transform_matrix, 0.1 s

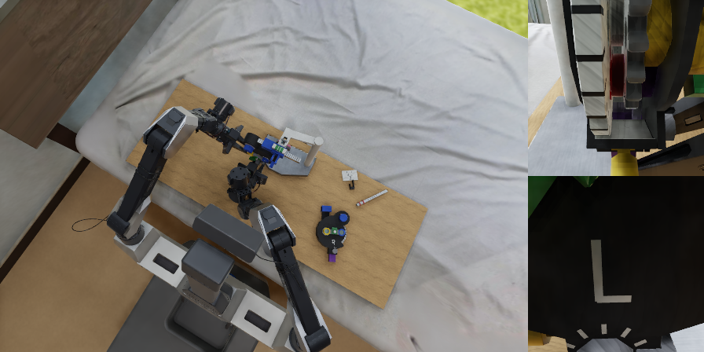R 424 85 101, 90 1 -44, 3 -100 3, 24. L 431 140 129, 3 -87 -50, -100 -4 1, 14. Camera 148 -81 1229, 20 11 -97, 49 -87 0
right matrix: 0.439 0.031 0.898 0.424 0.041 -0.999 0.015 0.085 0.898 0.030 -0.440 0.101; gripper: 0.024
left matrix: 0.032 -0.999 0.030 0.431 -0.499 -0.042 -0.865 0.140 0.866 0.013 -0.500 0.129; gripper: 0.014

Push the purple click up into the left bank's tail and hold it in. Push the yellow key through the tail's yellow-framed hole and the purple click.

right gripper: 0.000
left matrix: -0.022 -0.998 0.063 0.437 -0.506 -0.043 -0.862 0.141 0.862 -0.051 -0.504 0.131; gripper: 0.000
